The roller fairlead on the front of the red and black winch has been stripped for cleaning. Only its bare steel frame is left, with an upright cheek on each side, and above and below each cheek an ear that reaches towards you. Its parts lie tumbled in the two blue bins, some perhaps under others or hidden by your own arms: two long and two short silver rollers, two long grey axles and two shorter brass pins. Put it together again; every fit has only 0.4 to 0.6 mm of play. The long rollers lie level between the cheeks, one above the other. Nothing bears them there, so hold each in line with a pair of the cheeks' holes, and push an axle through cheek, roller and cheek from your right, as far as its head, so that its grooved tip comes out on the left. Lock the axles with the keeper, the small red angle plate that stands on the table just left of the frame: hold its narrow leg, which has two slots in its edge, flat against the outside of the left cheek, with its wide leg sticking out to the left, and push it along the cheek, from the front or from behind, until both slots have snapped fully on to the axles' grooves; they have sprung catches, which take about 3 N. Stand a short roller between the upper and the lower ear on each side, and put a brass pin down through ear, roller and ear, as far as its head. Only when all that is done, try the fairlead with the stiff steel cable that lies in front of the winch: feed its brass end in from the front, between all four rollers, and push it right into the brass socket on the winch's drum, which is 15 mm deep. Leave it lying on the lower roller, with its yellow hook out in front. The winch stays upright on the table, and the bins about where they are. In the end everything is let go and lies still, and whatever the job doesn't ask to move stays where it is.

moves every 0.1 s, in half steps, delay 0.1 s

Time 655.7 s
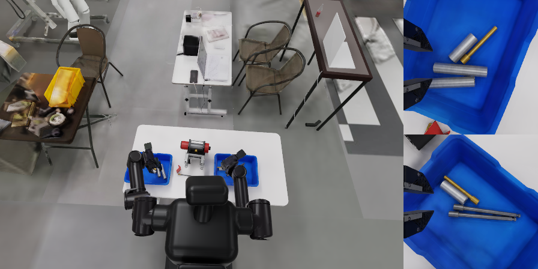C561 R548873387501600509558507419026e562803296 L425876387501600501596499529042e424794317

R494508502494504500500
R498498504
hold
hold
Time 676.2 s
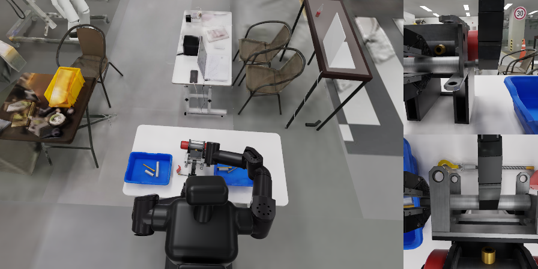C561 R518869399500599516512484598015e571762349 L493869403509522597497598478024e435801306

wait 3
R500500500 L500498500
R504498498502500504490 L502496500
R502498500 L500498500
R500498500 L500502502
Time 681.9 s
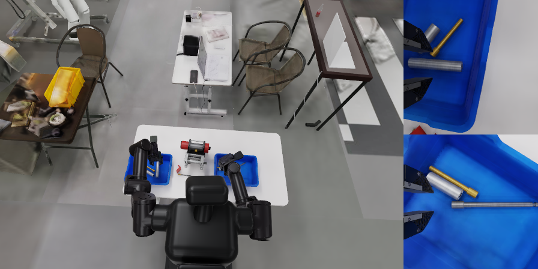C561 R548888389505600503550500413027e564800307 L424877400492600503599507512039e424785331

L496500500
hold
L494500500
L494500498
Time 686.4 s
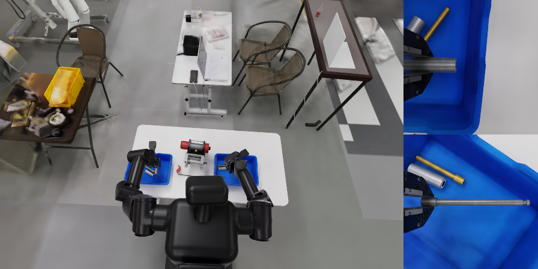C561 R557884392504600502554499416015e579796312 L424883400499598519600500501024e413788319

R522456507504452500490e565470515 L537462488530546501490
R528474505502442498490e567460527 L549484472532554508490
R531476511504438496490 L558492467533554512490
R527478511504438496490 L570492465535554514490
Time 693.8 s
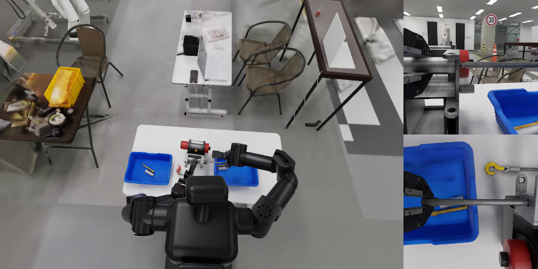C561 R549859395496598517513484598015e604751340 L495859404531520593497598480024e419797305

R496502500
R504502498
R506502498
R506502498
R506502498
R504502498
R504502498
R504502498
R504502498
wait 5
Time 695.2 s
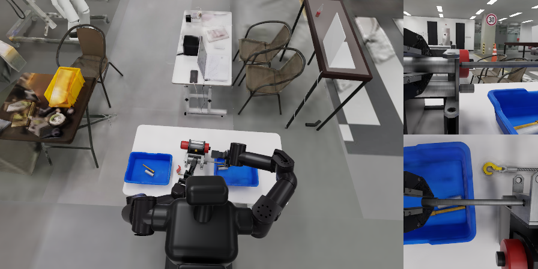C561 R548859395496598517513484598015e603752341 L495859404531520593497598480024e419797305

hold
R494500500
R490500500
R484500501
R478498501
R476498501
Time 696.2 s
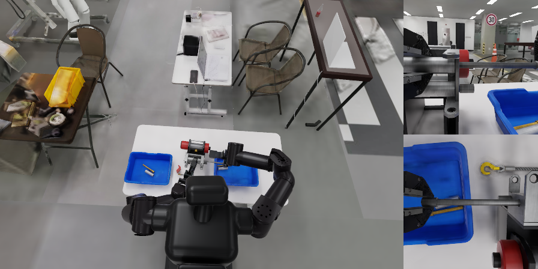C561 R545859395497599517514484598015e600753342 L495859404531520593497598480024e420797305

R478496503
R478496503
R476498503
R478498503
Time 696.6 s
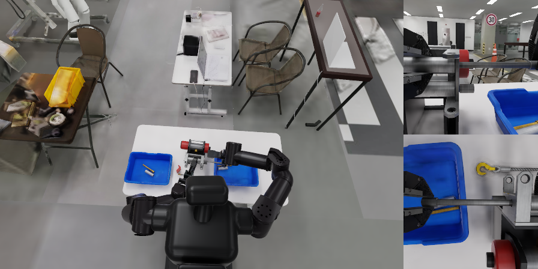C561 R542859395497599517513484598015e598753343 L495859404531520593497598480024e420797305

R478498501
R478498501
R478498501
R478496501
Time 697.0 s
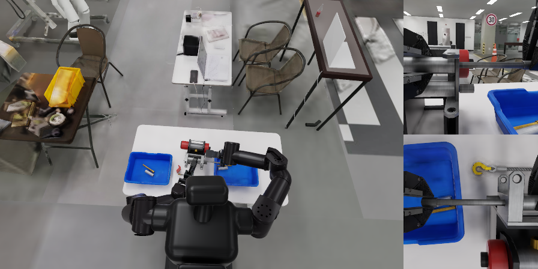C561 R540859396497599517513484598015e596754344 L495859404531520593497598480024e420797305

R476496503
R476498503
R478498501
R478498501
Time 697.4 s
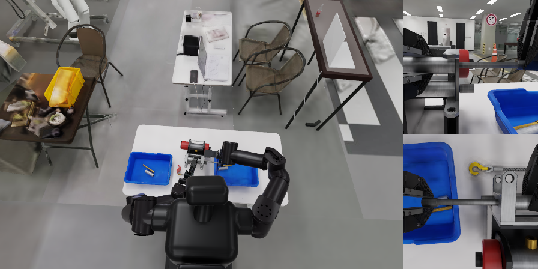C561 R538859396497599517513484598015e594754345 L495859404531520593497598480024e420797305

R478498501
R476498501
R476498501
R478496501
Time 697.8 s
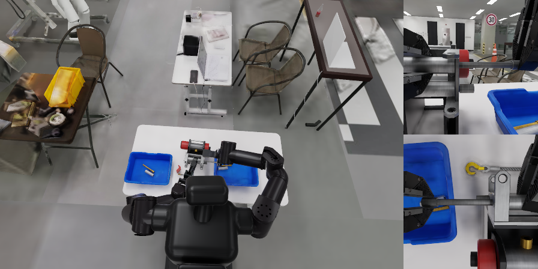C561 R535859396497599517513484598015e592755346 L496859404531520593497598480024e420797305

R478496501
R476498501
R476498501
R476498501
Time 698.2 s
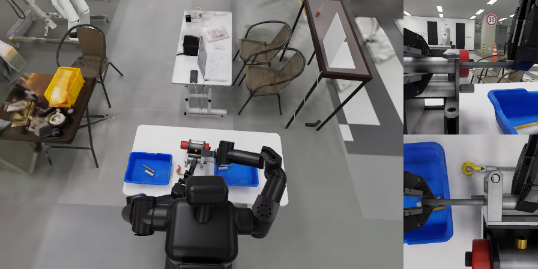C561 R533859397497599517513484598015e590755346 L495859404531520593497598480024e420797305

R476496501
R476496501
R476498501
R474498503
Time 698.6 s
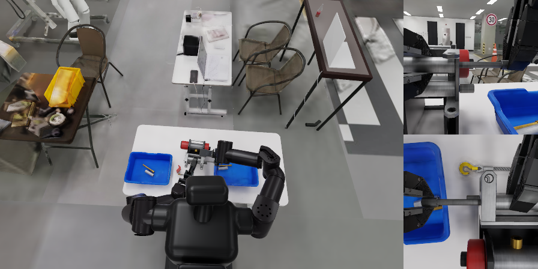C561 R531859397497599517513484598015e588755347 L495859404531520593497598480024e420797305

R478496501
R478496501
R476496501
R476496501
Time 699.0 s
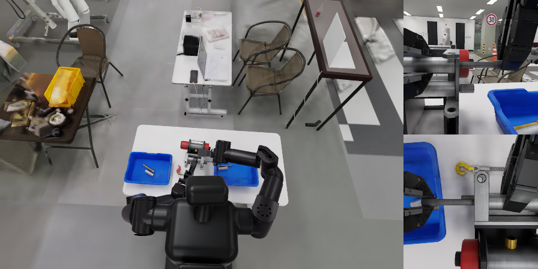C561 R528859397497599517513484598015e586756348 L495859404531520593497598480024e420797305

R474498501
R472496501
R476496501
R476496501
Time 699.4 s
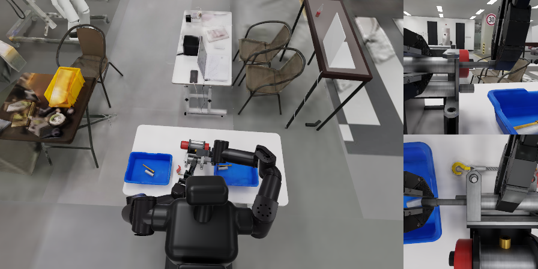C561 R526859398497599517513484598015e584756349 L495859404531520593497598480024e420797305

R474496501
R476496501
R474496501
R474496501
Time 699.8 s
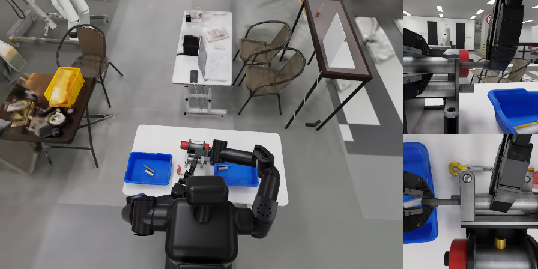C561 R523859398497599517513484598015e582757349 L496859404531520593497598480024e420797305

R476496501
R480496501
R484496499
R488496499
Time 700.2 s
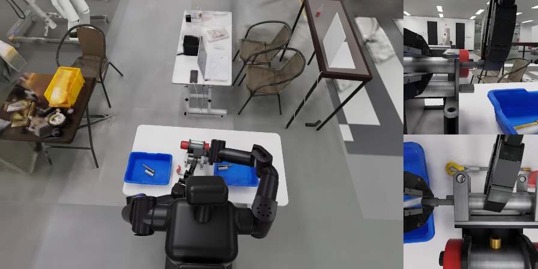C561 R522859398497599517513484598015e580757350 L496859404531520593497598480024e420797305

R488496499
R488496499
R488496499
R488496499
R490496500
R490498500
R490498500
R486498499
R480498501
R478498501
R478498501
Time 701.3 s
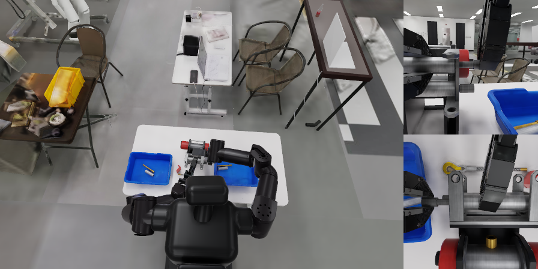C561 R519859399497598517513484598015e579757350 L495859404531520593497598480024e420797305

R482498501 L498502500
R486498499 L498504498
R484496499 L500500500
R484496501 L500494504
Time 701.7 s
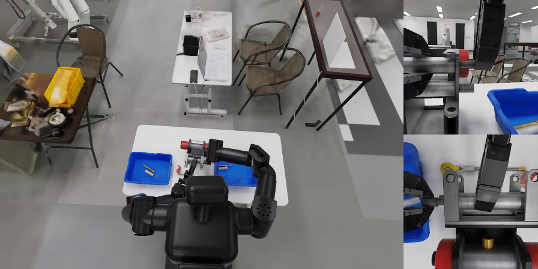C561 R518859399497599517514484598015e577757350 L495859404531520593497598480024e419797305

R480498501 L500496500
R478496501 L500498498
R500500500500500500490 L500500500
hold
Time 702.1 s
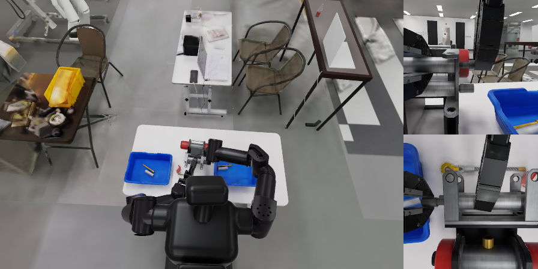C561 R518859399498599516514484598015e576757350 L495859403531520593497598479024e419797305

hold
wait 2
R498498500500498502490 L502496500
R498498500502496504490 L504490502
L502494502
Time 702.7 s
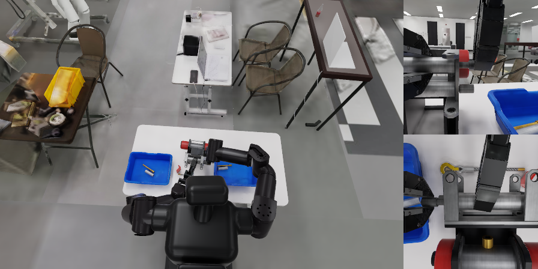C561 R518859399497599517514484598015e577757350 L495859403530520593497598479024e419797305

R498498500 L500498504
R496498500 L500504502
R494498500 L498508498
R494498500 L500504498
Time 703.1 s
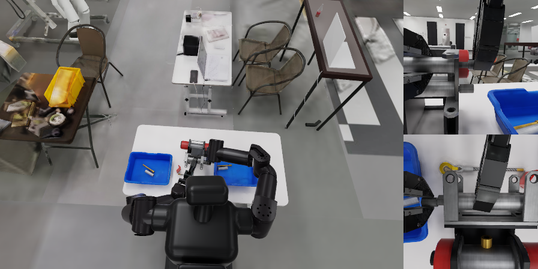C561 R518859399496598517513483598015e577757350 L495859403531520593497598480024e419797305

R492498500 L502500498
R488498499 L500500500
R486498501 L500498500
R480498501 L500500500
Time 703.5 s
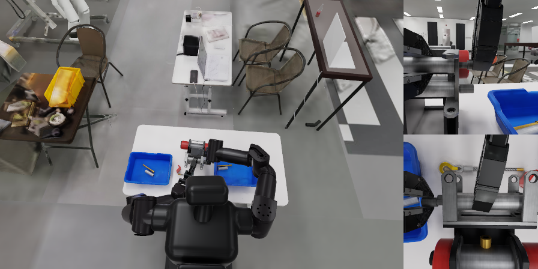C561 R517859399496598517513483598015e576757350 L495859403530520593497598480024e420797305

R476496501
R480496501
R486498499
R488496499
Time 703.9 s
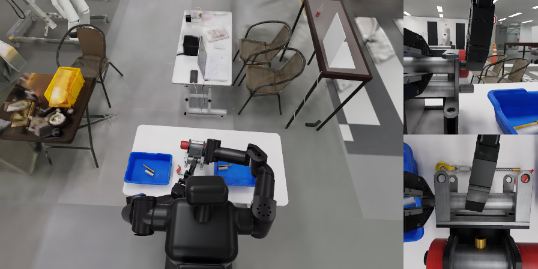C561 R515859399497598517513483598015e574757351 L495859403531520593497598480024e419797305

R490496500
R492498500
R492498500
R492496500
R492496500
R492498500
R490498500
R488498501
R488498501
R488498501
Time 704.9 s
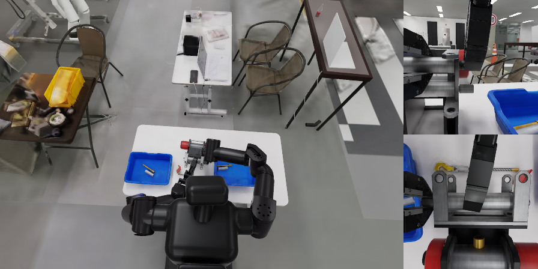C561 R514860399497599517513484598015e573757351 L495859403531520593497598480024e419797305

R488498501500498502514
R488498501500498502511
R492498502500500502508
R500498506
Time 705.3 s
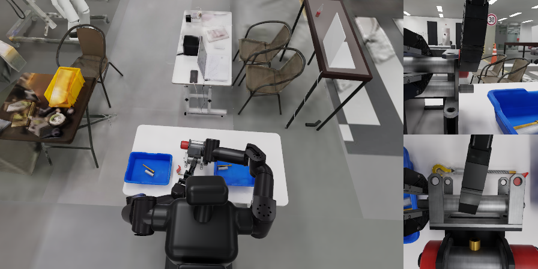C561 R512859399496599516513485598023e573757351 L495859403531520593497598480024e419797305

R500498508
R500498508
R500498506
R524506503502500498500
R546512502
R558532501502500498496
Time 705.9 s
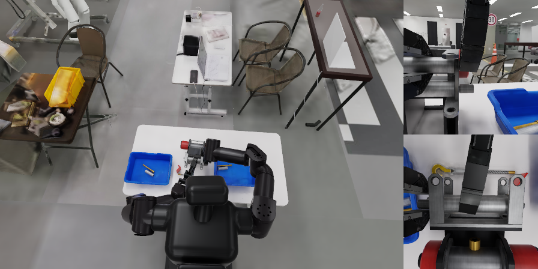C561 R513860399495599516512485598024e574758351 L495859403531520593497598480024e419797305

R558546501
R536552496500502496483
R518550501500502496485
R498532504502502496490
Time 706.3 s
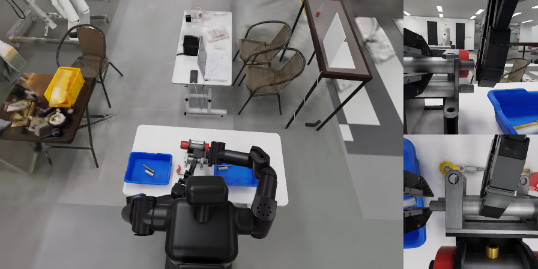C561 R519867399495598517512484598012e578760349 L495859403531520593497598480024e419797305

R490518502
R488508501
R484502501
R484500501
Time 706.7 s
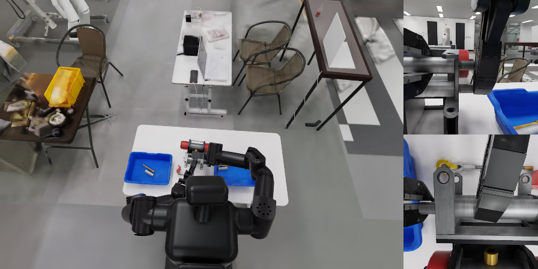C561 R518870399497598517513483598003e574762349 L495859403531520593497598480024e419797305

R486500501
R486498501
R486498499
R486498499
R486498499
R486498499
R486498499
R488482499 L500500500498498500514
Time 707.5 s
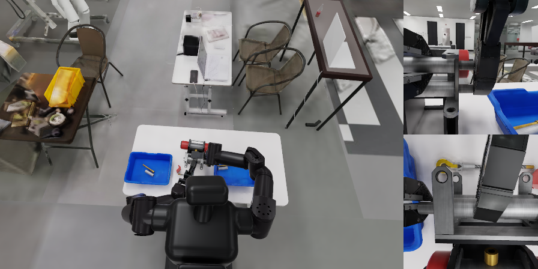C561 R518871399498598517513483598003e573762349 L495859403531520593497598480024e419797305

R490466500 L500500500498498500511
R488454505 L491494470500500500508
R490448510 L479490439
R490460510 L468494418490498498500
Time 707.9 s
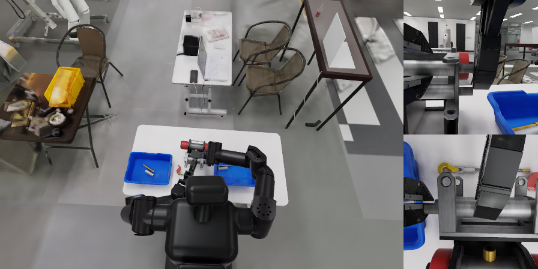C561 R518865398498599516513484598003e575759350 L494857400530519593498598480034e417796303

R492472510 L466498414480498493500
R530464503502498502518 L463512440463494486500
R570450501502498502518 L460522466449488480500
R606458507502502500523 L460512492449484478500
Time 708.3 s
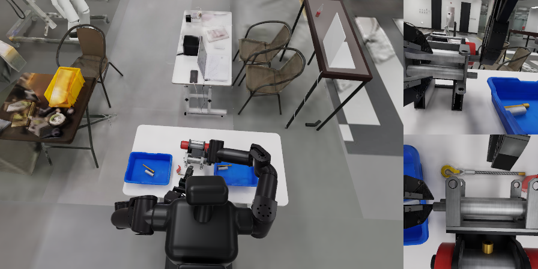C561 R520858397495598517511484598011e580755350 L487859386529536588506592460034e406792296

R620474504500504498514 L462514496447482479500
R580490502500502496508e557488477 L460514504447478481500
R538496506e523504487 L460514508447474483500
R508504496 L459514514447470487494e515510515
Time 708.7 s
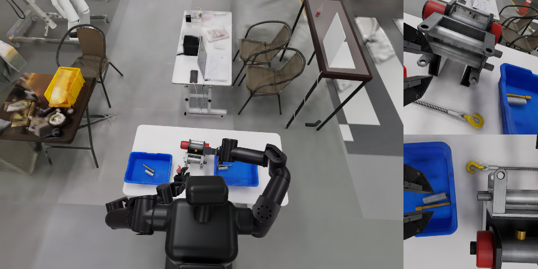C561 R536853398496598517512483598029e594750346 L479864384525566571526566429034e401788297

R512504499 L461512520448470490494e529516525
R514504501 L463512524450466490493
R514504503 L459516528450462494500
R508502502 L462514532452462498500
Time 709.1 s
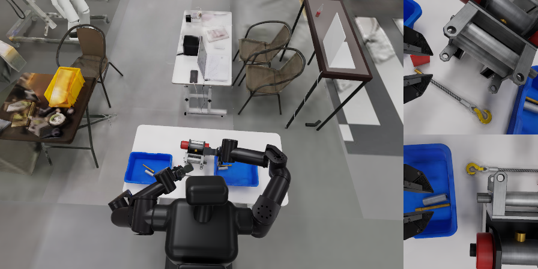C561 R536853397496598517512484598029e595750346 L471869386517588544548532418028e407790304

R506502502 L462514538452462500500
R504502500 L462514540452460504500
L460514542454458508500
L481504529474476505500
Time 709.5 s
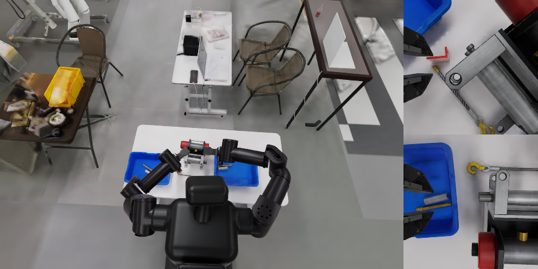C561 R536853398496598517512483598029e595750346 L464874391509599512570503428027e419790321

L481492525496492506500
hold
L500504492
L498502494
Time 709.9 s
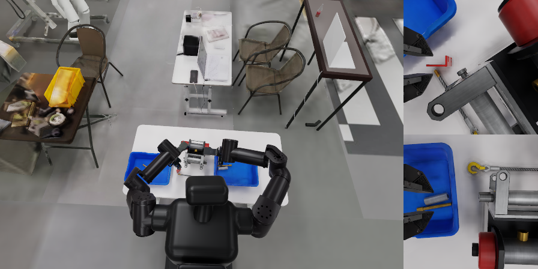C561 R537853397496598517512483598029e595750346 L462874395506600507575500433027e423785331

L500502494
L500502496
hold
hold
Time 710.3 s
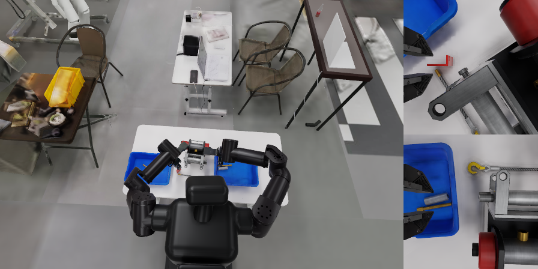C561 R537853397496598517512483598029e595750346 L462874394506600506575500433027e423785331

hold
L502532498
L502564498
L500580490
L500578492498498500500
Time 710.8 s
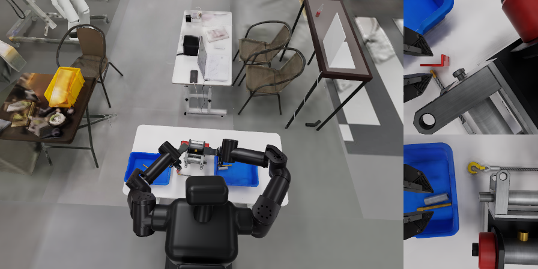C561 R537853398496598517512483598029e595750346 L462882395506600507574500433027e425786330

L500558496498498500491
L500540496498500500491
L500518500500500500475
L500506500500500500479
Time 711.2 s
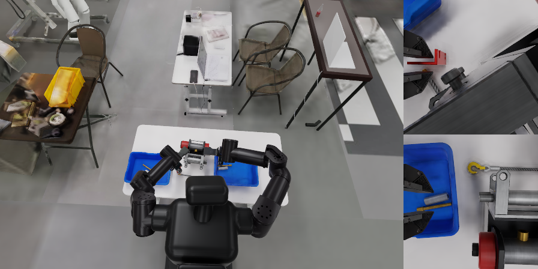C561 R537853398496598517512483598029e595750346 L462892394506600506575500434017e429788330

L500500500500500500488
hold
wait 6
L500474502500506500497
L500446502500514500497
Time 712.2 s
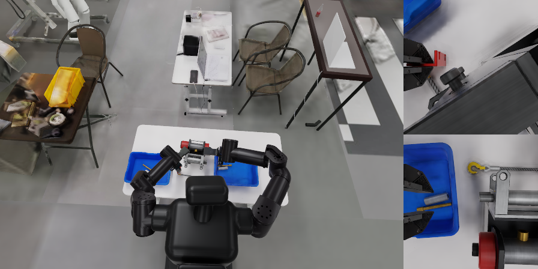C561 R537853398496598517512483598029e595750346 L462892394506600506574499433004e429787331

L502438508502532500497
L504444508502546502497
L498448508502554504497
L498448510502558502497
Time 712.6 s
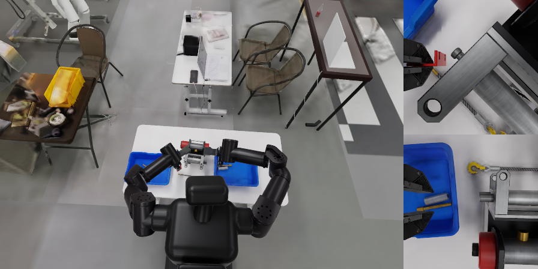C561 R537853398496598517512483598029e595750346 L463881394508600504556499417004e420781334

L494450510502558502497
L496450506502558502497
L498450506502558502497
L498450506502556502497
